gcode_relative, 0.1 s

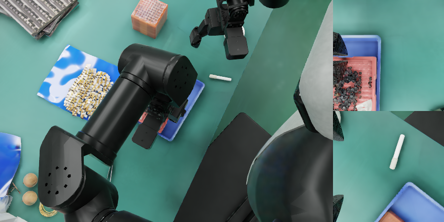R 368 -195 61, 6 8 -100, 63 77 10, 81. L 311 46 49, 0 -1 -100, 97 23 -1, 6. Camera 165 212 956, 17 -18 -97, -73 -69 0

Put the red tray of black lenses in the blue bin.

T1 G91 G1 X-3.3 Y-25.3 Z2.2 A-1.1 B0.6 C4.8 S79.5
T2 G91 G1 X1.7 Y-1.9 Z0.9 A-0.3 B-0.2 C-0.1 S0.0
